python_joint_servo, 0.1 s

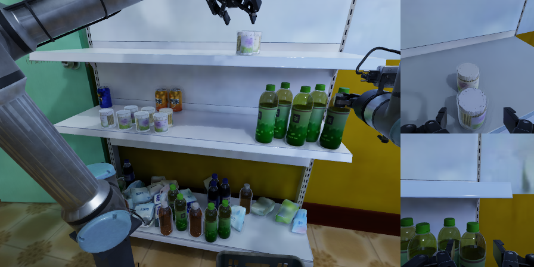R joints 128 -98 105 -2 113 2, 429 -117 758, 97 24 -7, 25 -97 0, 56. L joints -119 -70 -88 -63 110 -197, 395 216 955, 78 -5 -62, -6 -100 0, 79. Camera -292 -57 908, 78 48 -40, 52 -86 -1
right.servo_j([2.228, -1.716, 1.833, -0.038, 1.979, 0.034])
right.gripper.move(0.056)
left.servo_j([-2.081, -1.228, -1.535, -1.103, 1.916, -3.430])
left.gripper.move(0.079)

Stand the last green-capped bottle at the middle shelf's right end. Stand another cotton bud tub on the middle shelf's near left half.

left.servo_j([-2.024, -1.278, -1.583, -0.995, 1.873, -3.390])
left.gripper.move(0.080)
